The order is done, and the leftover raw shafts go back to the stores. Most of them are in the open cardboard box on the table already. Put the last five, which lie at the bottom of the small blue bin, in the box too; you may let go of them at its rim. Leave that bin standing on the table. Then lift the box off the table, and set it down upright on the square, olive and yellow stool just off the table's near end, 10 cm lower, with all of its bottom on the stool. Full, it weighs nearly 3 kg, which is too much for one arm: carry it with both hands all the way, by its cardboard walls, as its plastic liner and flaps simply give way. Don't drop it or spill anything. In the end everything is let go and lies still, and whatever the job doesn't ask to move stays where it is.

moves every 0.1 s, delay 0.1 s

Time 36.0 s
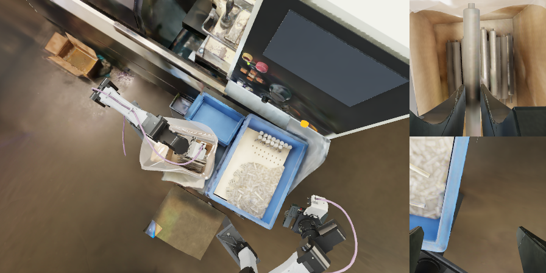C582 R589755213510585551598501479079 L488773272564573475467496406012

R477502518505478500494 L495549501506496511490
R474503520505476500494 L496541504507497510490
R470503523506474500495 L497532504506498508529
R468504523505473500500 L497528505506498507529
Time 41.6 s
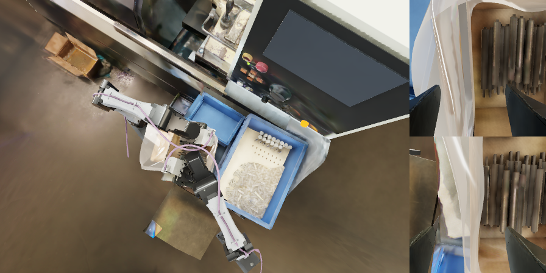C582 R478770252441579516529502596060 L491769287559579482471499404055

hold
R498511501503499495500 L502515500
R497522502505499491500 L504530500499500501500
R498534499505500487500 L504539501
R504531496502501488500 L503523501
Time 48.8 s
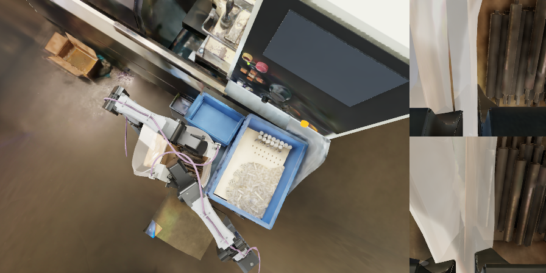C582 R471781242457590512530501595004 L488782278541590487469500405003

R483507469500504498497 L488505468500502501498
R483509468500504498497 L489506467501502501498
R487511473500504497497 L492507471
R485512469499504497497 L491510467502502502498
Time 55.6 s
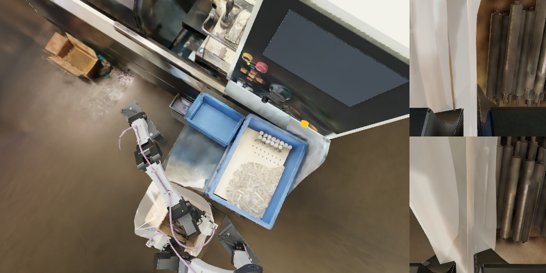C582 R466813170463590522549499587003 L489815202537590478452498413003

R499512500 L499516501
R500512500 L499517501
R500511500 L500517501
R500510501 L500516501
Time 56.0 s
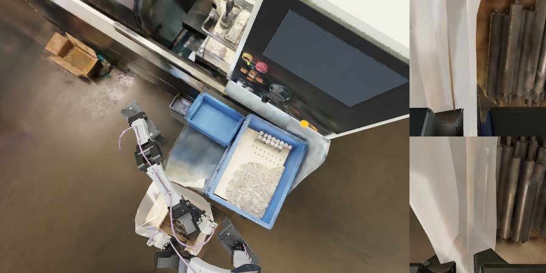C582 R466816170463590522550499587003 L489818202537590477451498413003

R501512500 L500519501
R502513499 L500521501
R503513499 L501522501
R504512499499500498538 L501522501502499500538
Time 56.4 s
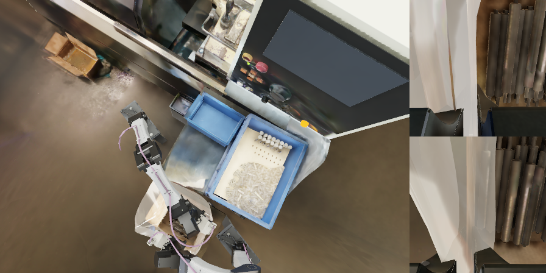C582 R465817171461589523550499587004 L489818202538590476450499414003

R504512499499500498538 L501522501502499501538
R507512500500500496524 L502522504503497501525
R508514500499500496500 L501528506504494503500
R509514500499500496500 L501531506504493504500
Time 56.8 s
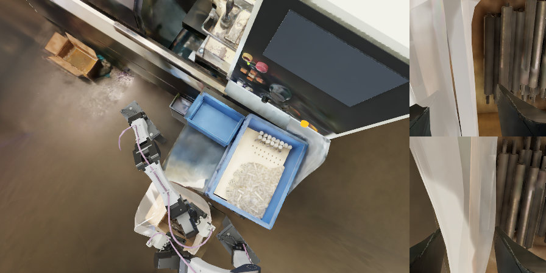C582 R463817170459588523549500587040 L489816201539588473445499416040

R509514499499500496500 L501531506503493504500
R510514499499500495500 L501531506504493503500
R510500499499500500500 L501517506502494502500
R509485499500500506500 L500500507500495501500
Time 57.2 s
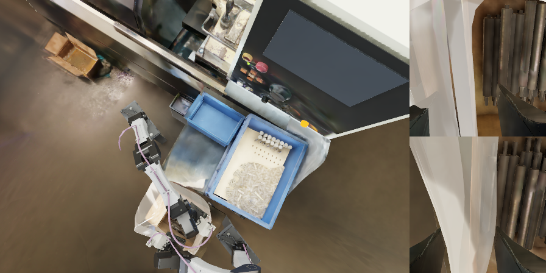C582 R463817170459588523549500587040 L489817201539588474447499415040

R505462499501500515500 L501472505495497498500
R501444500501500521500 L502449502491498496500
R501441500501500523500 L503429500488498494500
R503445500501500521500 L503421499487499493500
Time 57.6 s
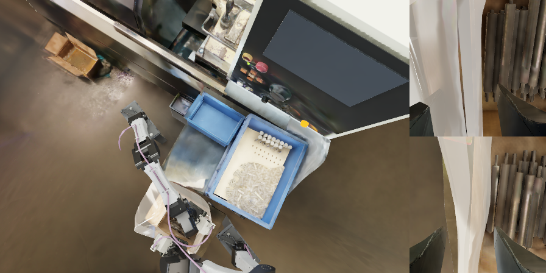C582 R464803170443579524548509587040 L488813202540587473449497414040

R504470499500500512500 L502444499490499495500
R504490499500500504500 L503466498494499497500
R503505500 L503482499497499498500
R503507500 L503487499497499499500
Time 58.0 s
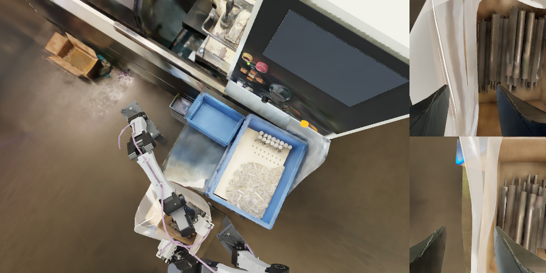C582 R464790170431568524546516587040 L488799202544583467449493415040

R503507500 L503487498497499498500
R503507499 L503487498497499498500
R503506500 L503487498497499498500
R502505500 L503487498497499499500
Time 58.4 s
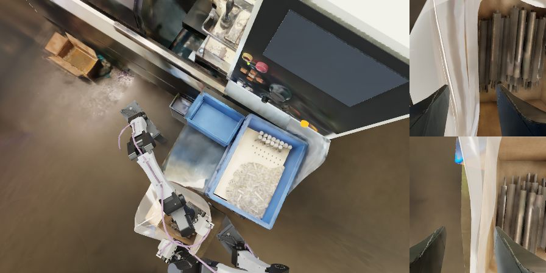C582 R464791170431568524546516587040 L488799202544583467449493414040

R501503500 L502488498
R501502500 L500492499
L499497500
hold
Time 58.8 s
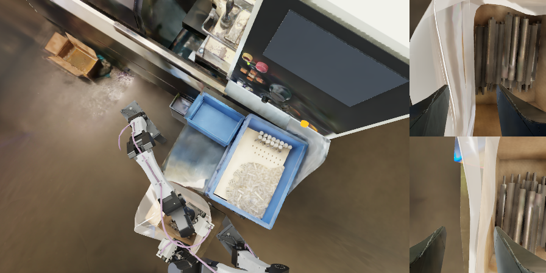C582 R464792170432569524546516587040 L489795201546582465449491414040

L499503501
L500502500
L499502500
L499502500
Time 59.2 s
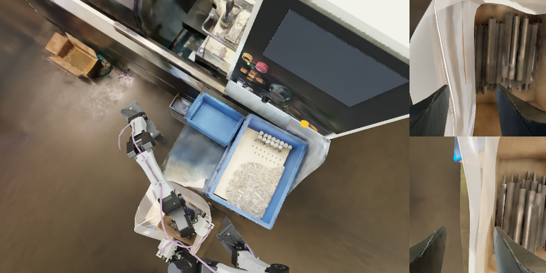C582 R464792170432569524546515587040 L489795201545582465449491414040

hold
hold
hold
hold
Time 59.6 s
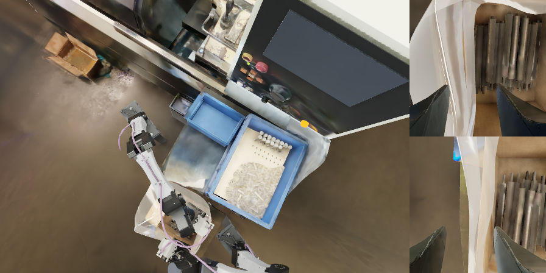C582 R464792170432569524547515587040 L489795201545582465449491414040

hold
hold
hold
hold
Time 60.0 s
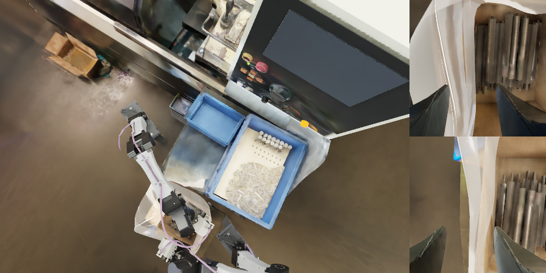C582 R464792170432569524546515587040 L489795201545582465449491414040

hold
hold
hold
hold
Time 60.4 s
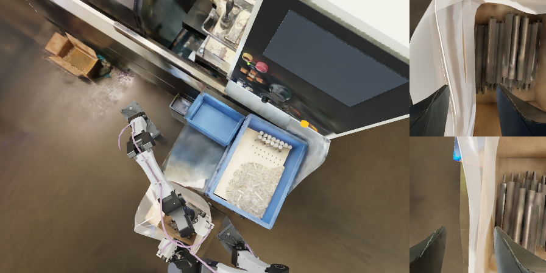C582 R464792170432569524546515587040 L489795201545582465449491414040

done
